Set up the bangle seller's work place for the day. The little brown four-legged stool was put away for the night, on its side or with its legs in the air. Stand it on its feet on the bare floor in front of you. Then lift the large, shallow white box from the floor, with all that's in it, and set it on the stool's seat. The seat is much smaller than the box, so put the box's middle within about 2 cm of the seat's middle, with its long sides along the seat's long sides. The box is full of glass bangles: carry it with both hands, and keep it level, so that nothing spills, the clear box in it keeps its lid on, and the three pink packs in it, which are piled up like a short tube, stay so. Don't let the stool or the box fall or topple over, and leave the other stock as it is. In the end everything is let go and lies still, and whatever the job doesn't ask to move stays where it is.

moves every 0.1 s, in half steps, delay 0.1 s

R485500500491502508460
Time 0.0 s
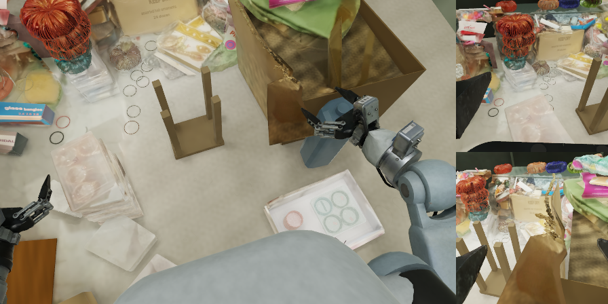C568 R550663352446527580583503555102e607674208 L395663304496526597600500504101e430675154

R470500502485506516460
R454496501482506520469e504510528
R448496501479504521489e538482534
R442502500478502519500
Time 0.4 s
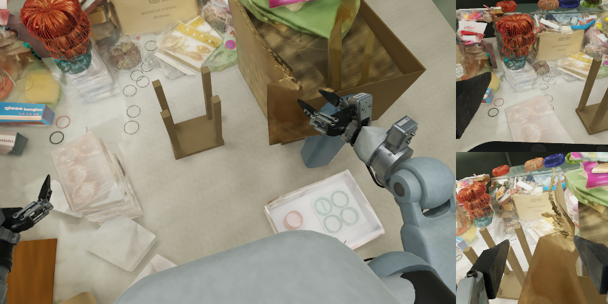C568 R542664353446531578584524548062e610674215 L395663304496526597600500504101e430675154

R440504499476502518500
R431502501474500517500e550478573
R426504503475500516500e537490588
R421504506476498512500
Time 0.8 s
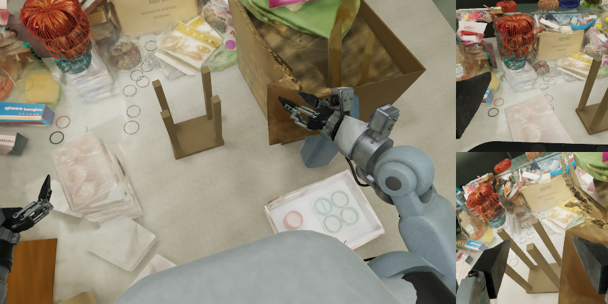C568 R532666354444538574581542541062e617672227 L395663304496526597600500504101e430675154

R419504508476496510500
R431500509483496508500e521484598
R435504510484496506500e534462604
R432516511481496501500
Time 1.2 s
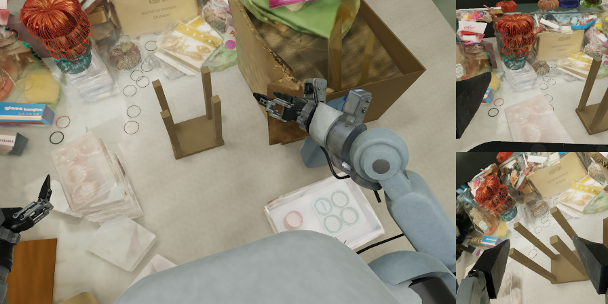C568 R518667355440545566578553535062e619671246 L395663304496526597600500504101e430675154

R445510511485496500500
R442506512488494499500e503470599
R435512516485494496500e494464613
R446512513488496492500
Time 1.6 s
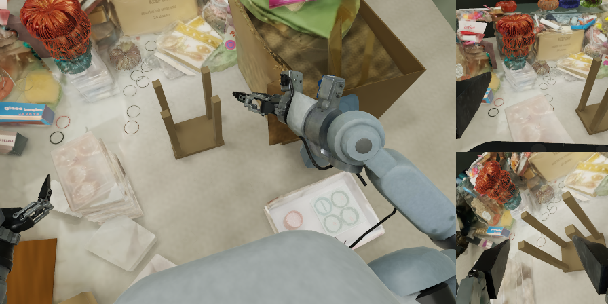C568 R506670358439553559577556531062e618668265 L395663304496526597600500504101e430675154

R443512517490496493500
R434516518488494490500e453492597
R429518521486492490500e449482602
R434518525489494486500
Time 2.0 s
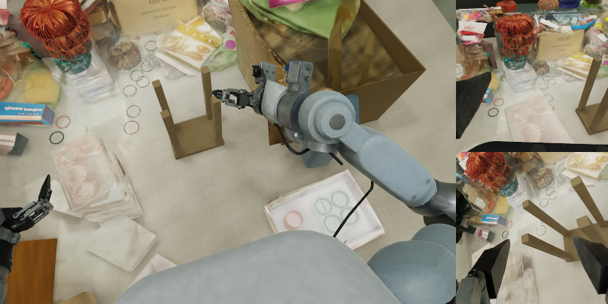C568 R494673361441562552580553528062e609667283 L395663304496526597600500504101e430675154

R432522526490494485500
R430524525490494483500e428478589
R457514519495496490500e471460562
R462516522496496486500
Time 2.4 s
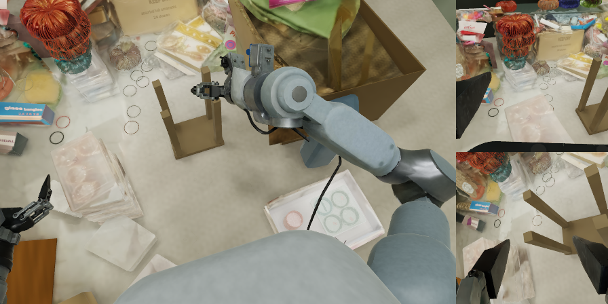C568 R481678366446571545584546528062e595663301 L395663304496526597600500504101e430675154

R455528526491496481500
R435530529491496481500e423462571
R462520522495498488500e467452551
R468522524496498484500
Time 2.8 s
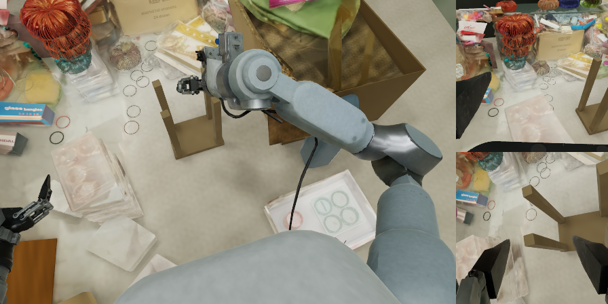C568 R472683370454579540588538528062e583657311 L395663304496526597600500504101e430675154

R460532530494498479500
R442538533494496477500e415452555
R468524524496498484500e459446540
R475524530499498483500
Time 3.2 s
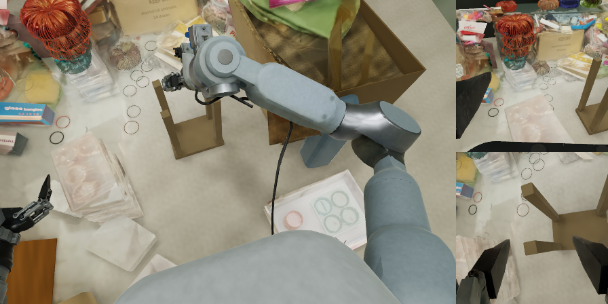C568 R464688374462585536592528529062e572651319 L395663304496526597600500504101e430675154

R464534537496498478500
R454544537495498476500e409450534
R462542539496500478500e416440530
R475536543498500479500
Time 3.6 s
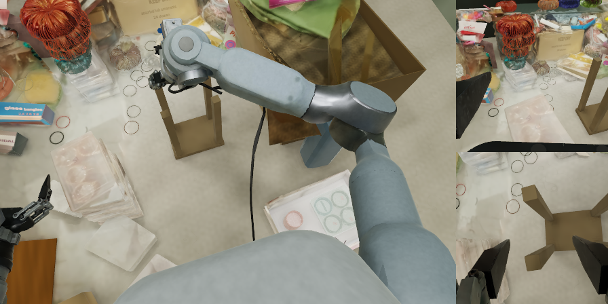C568 R455696382476591533594514530062e557642324 L395663304496526597600500504101e430675154

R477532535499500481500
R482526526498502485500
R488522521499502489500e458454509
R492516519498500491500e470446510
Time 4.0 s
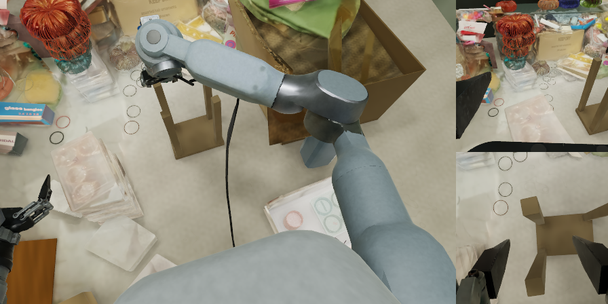C568 R451701385484594531595506530062e546636326 L395663304496526597600500504101e430675154

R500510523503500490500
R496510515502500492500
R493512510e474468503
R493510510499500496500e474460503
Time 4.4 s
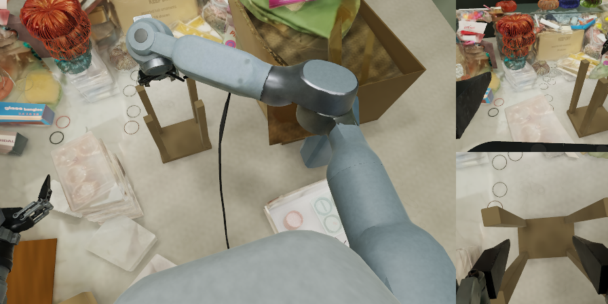C568 R449703388488594531595503530062e540630327 L395663304496526597600500504101e430675154

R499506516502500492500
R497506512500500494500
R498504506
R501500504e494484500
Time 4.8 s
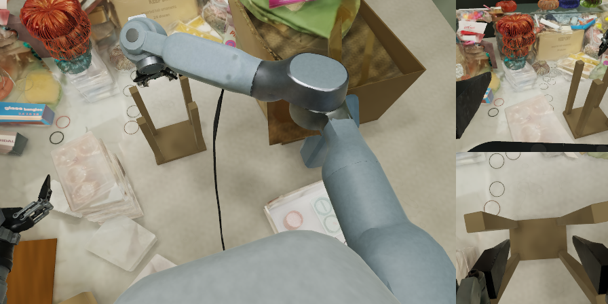C568 R449704389491595531595499530062e537626327 L395663304496526597600500504101e430675154

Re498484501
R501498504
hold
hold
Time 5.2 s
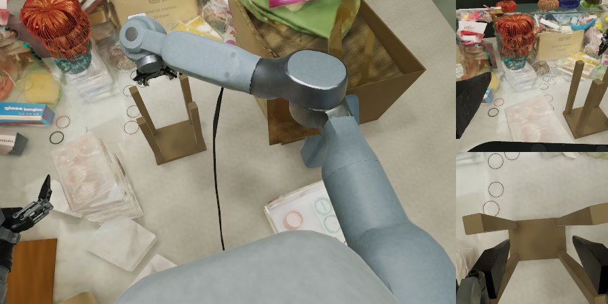C568 R449704390491595531595499530062e538625327 L395663304496526597600500504101e430675154

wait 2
R526502510
R556504521
R577508529499500498500
R573510528497498497500
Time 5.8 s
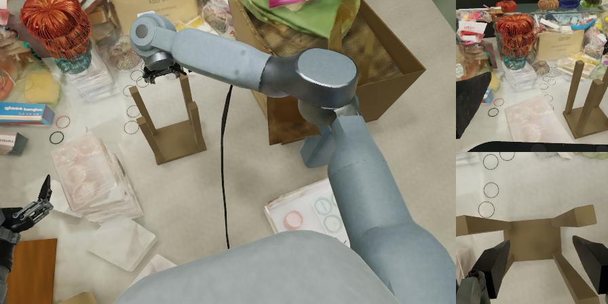C568 R459705394491595530595499530062e544624328 L395663304496526597600500504101e430675154

R564510523496498499500
R545534526e518492503
R520556525e490496499
R510564522499500496500
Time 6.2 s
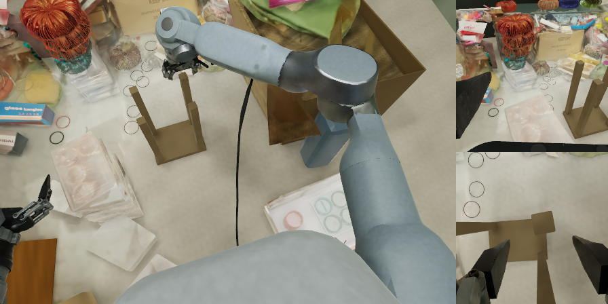C568 R465711398490595529595500531062e548624329 L395663304496526597600500504101e430675154

R510542515
R507536510
R501534511e482496499
R500536508e478494498
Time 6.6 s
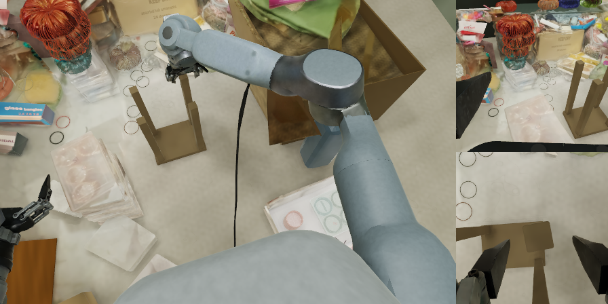C568 R465719400491596528595500531062e544626328 L395663304496526597600500504101e430675154

R505526512
R505518512
R504518507
R503518503
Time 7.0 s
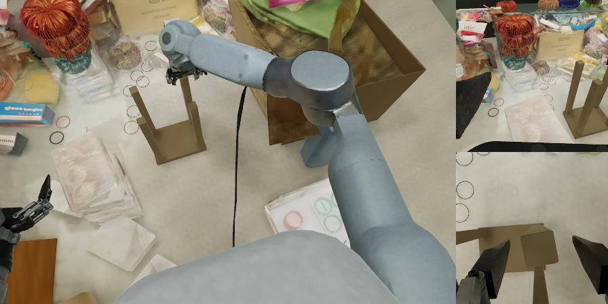C568 R465723402492595529595499530062e541626327 L395663304496526597600500504101e430675154

R501518502
R501518502e486492498
R501516502e487488500
R507506506
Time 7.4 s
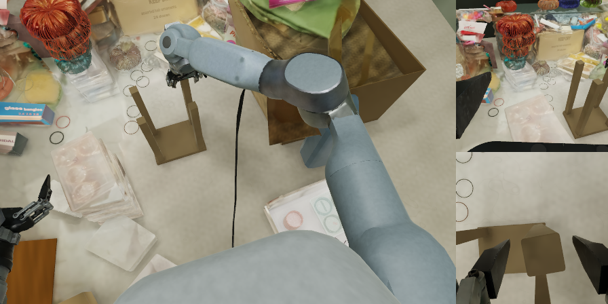C568 R465726402492596528595499531062e539626327 L395663304496526597600500504101e430675154

R505500506
hold
hold
R502500501500500500460
